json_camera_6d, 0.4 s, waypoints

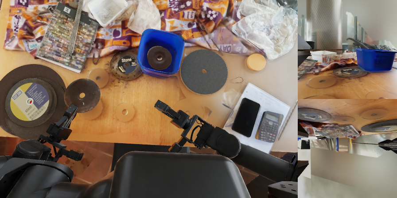R 40 24 709, -82 -57 9, 0 -17 -99, 39. L -303 42 722, 45 -86 23, -1 26 97, 3. Camera 849, 0 -17 -99
{"right": {"position": [0.040, 0.024, 0.709], "rotation": [-0.573, 0.807, -0.140, 0.003, -0.169, -0.986], "gripper": 0.039}, "left": {"position": [-0.303, 0.042, 0.722], "rotation": [0.894, 0.435, -0.109, -0.007, 0.258, 0.966], "gripper": 0.003}}

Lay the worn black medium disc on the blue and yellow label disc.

{"right": {"position": [0.090, 0.025, 0.705], "rotation": [-0.573, 0.807, -0.139, -0.001, -0.171, -0.985], "gripper": 0.040}, "left": {"position": [-0.422, 0.055, 0.733], "rotation": [0.998, 0.063, -0.030, 0.006, 0.352, 0.936], "gripper": 0.000}}
